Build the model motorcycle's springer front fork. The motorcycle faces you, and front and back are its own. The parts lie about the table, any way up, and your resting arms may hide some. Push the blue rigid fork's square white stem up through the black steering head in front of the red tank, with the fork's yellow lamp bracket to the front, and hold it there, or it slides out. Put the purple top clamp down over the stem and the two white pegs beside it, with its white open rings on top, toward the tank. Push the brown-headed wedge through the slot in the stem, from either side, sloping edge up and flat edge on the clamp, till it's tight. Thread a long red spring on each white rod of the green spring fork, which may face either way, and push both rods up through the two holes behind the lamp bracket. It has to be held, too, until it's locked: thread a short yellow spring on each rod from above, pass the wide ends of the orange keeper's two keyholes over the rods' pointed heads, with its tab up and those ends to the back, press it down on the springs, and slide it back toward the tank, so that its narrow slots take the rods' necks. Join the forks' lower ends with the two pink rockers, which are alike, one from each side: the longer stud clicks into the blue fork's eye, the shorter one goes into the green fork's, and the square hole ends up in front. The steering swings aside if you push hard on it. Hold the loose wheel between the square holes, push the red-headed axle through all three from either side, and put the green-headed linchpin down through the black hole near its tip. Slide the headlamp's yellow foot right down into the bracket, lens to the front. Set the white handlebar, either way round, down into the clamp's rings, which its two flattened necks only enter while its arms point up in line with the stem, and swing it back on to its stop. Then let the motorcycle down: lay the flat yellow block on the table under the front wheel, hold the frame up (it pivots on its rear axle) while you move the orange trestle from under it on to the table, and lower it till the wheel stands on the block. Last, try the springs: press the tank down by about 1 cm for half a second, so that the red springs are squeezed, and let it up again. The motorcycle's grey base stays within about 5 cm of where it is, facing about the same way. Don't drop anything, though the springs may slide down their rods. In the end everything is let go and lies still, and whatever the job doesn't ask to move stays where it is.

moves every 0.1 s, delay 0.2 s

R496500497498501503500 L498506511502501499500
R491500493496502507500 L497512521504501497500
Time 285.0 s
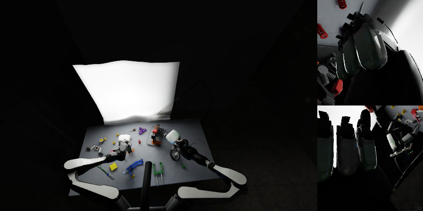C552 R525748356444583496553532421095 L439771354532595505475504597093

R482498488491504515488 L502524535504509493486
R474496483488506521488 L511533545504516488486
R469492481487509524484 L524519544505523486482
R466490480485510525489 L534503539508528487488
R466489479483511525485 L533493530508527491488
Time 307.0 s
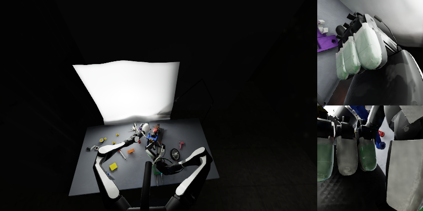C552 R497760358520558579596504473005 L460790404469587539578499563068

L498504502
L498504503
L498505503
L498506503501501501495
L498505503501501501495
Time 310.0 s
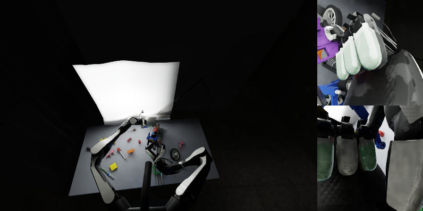C552 R497760358520558579596504473005 L482748397493596528599505509043

L527463476501520495490
L517481476502517498490
L509496477502513500490
L503507483501507500490
L498512490
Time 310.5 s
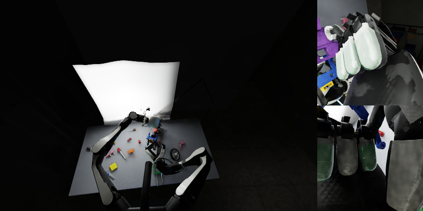C552 R497760358520558579596504473005 L495732386509596527597497476043

L497508496
L498502500
hold
hold
hold
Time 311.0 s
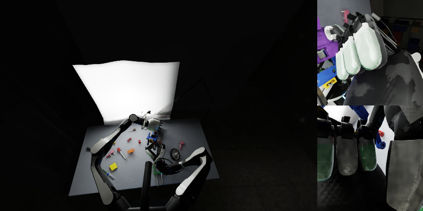C552 R497760358520558579596504473005 L495736382510596526596498472043

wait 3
L500501498
L500504496501500500490
L500506495
L499506496
L499506497
L499506497
L499506497
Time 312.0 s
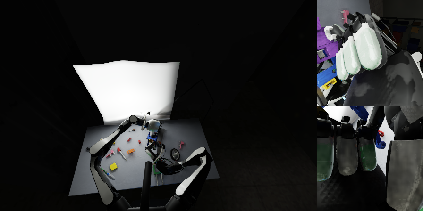C552 R497760358520558579596504473005 L495736381510596528596498472043

L499506497
L500504498
L500503498
L500502499
L500502499
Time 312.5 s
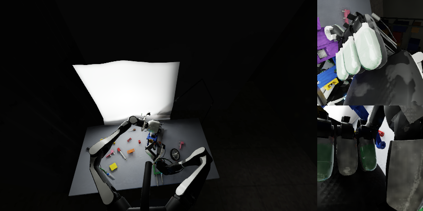C552 R497760358520558579596504473005 L494738380510596528596498472043

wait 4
L500503498501500499490
L500505496
L499506496
L499508496
L499507497
L499503498
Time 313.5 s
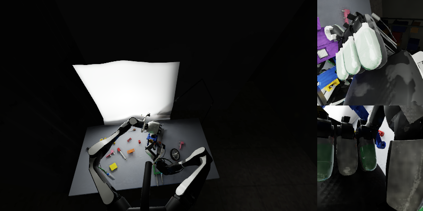C552 R497760358520558579596504473005 L494740379511595528596497472043

L499503498
L499504498
L499505497
L499505497
L499506497
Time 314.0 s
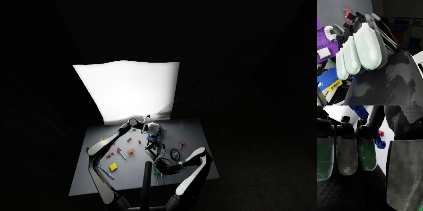C552 R497760358520558579596504473005 L494742378511595528596497472043

L499507496499500501490
L499506497
L500503498
L500503498
L500503498
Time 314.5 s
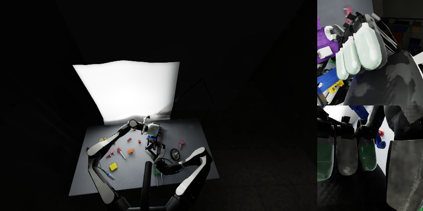C552 R497760358520559579596504473005 L494744377511595528596497473043

L500502498
L500502498
L500503498
L500502499
L499502499
L499502499
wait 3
R499499499 L500500500500500500519
R497499498 L500499500500500500519
R498499498 L500499500500500500516
R498499499 L501497501501500499510
R498498499 L503487506501500499508
R498498499 L505477510501500499506
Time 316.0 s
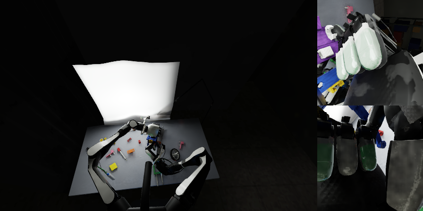C552 R497761357520559578596503472005 L493745376510596527596497472050

R498498499 L500472520501496498500
R498499499 L494471529501491497500
R498499499 L482489530499484497496
R498499499 L473505528498480496500
L471513526497478494494
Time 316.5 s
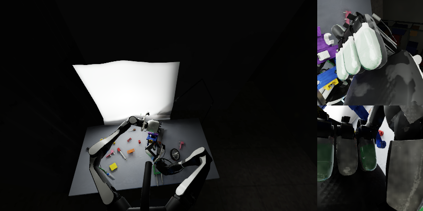C552 R497761357520559578596504472005 L492739382509596526598497479052

L471512524497477493495
L474507525498476491493
L477505524499476490494
L476504526499472488492
L474503529499469486494
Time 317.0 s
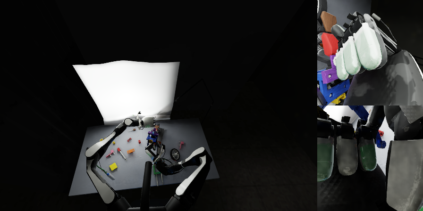C552 R497761357520559578596504472005 L480746393509597522598487516047

L473503530498467486493
L474504530497467487495
L475507528496467489500
L474510526495466490500
L474516522494466493500
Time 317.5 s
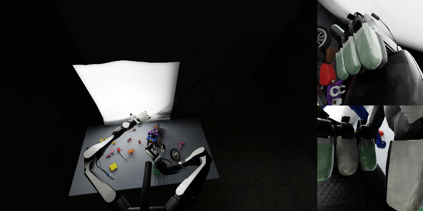C552 R497761357521559578596504472005 L468750405517596524572471563039

L474520517490466494500
L476528508487466494500
L477531504487467497500
L478534497487469501500
L479535493487470502500
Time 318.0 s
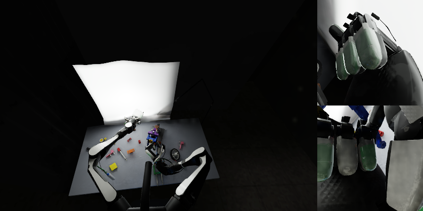C552 R497760357521558579596504472005 L455762413514597518523479595039

L482533490489474504500
L484530489490478505500
L488527490493482504500
L489525492495485504500
L493518495497491503500
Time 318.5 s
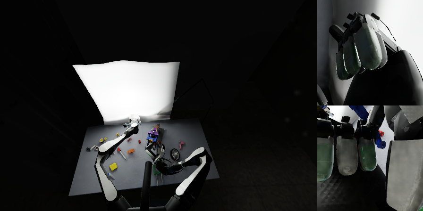C552 R497760357521558579596504472005 L444779408504600503481498598039

L497512499499495501500
L500504501
L500499502
L500496502
L499496502
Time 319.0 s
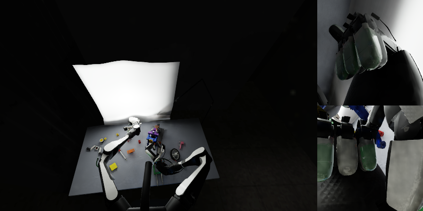C552 R497760357520558579596504472005 L442787406501600499470501595039

L499496502
L499496502
L500497501
L500497501
hold
hold
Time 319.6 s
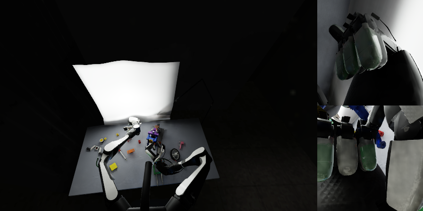C552 R497760357520558579596504472005 L441787406501600500470501595039

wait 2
L500509500
L501516500
L501515499
L501513499
L501511500
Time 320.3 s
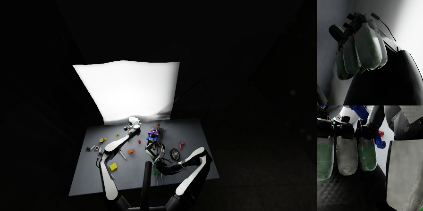C552 R497760357520558579596504472005 L441790406501600500469500595039

L500510500
L500509499
L500508499500501501495
L500508500500501501495
L500509500
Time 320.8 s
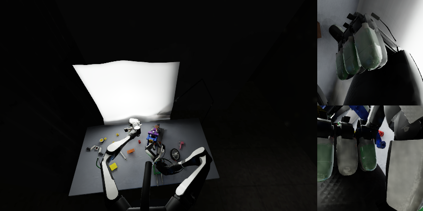C552 R497760357520558579596504472005 L441794406501600500469500595038

L500509500
L501506499500500500466
L501503499500500500467
L500502499500500500481
L500501500500500500489
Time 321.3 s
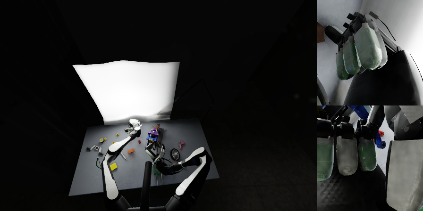C552 R497760357520558579596504472005 L441797406500600500469500595018

L500501499500500500489
L500501499500500500489
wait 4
L500489501
L500478502
L507458502500497499490
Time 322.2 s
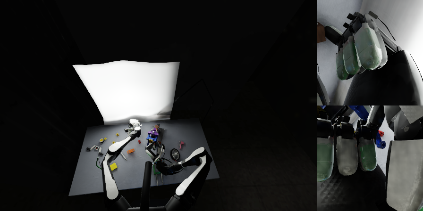C552 R497760357520558579596504472005 L441797406500600500470500595014

L511443502500495498490
L524438497498495497490
L533440491495496496490
L540443485493498495490
L544446483492501495490
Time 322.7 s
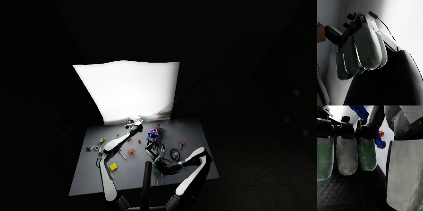C552 R497760357520558579596504472005 L447776405501600496464504593014

L546449479491504496490
L546452477491505496490
L548454475491508496490
L549456473491510497490
L548460473492511497490
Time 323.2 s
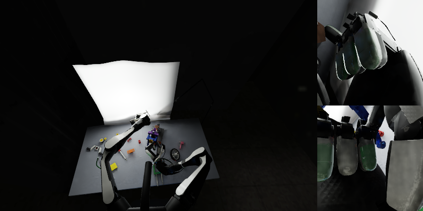C552 R497760357520558579596504472005 L466751395506598479469522593014

L546464473493512498490
L544470473493513499490
L545473473494514499490
L550479471494516499490
L554482469494518499490
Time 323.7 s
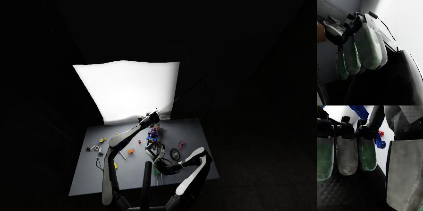C552 R497760357520558579596504472005 L487735381502593464489536593014

L556498469495520499490
L555510470496520498490
L536522480496516498490
L518529488497512499490
L499519498499506500490
